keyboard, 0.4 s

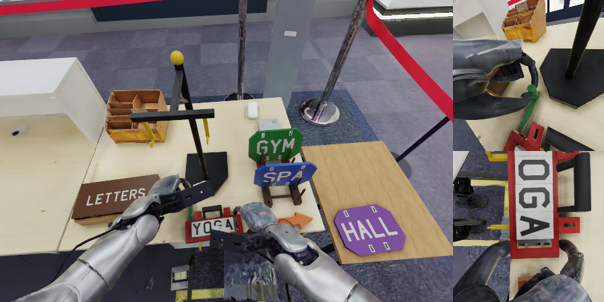R 15 629 163, -32 95 -1, -10 -3 99, 52, tips 72 90 130, 64 162 132, 38 110 68, 21 117 74, -1 120 70. L -138 600 252, 40 92 6, 21 -3 -98, 12, tips 54 -119 125, 41 -140 134, 17 -115 74, -1 -124 83, -22 -128 77. Camera 638, -3 82 58, 100 3 0

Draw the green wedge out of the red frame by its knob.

R> x44 L> a1 w7 x12
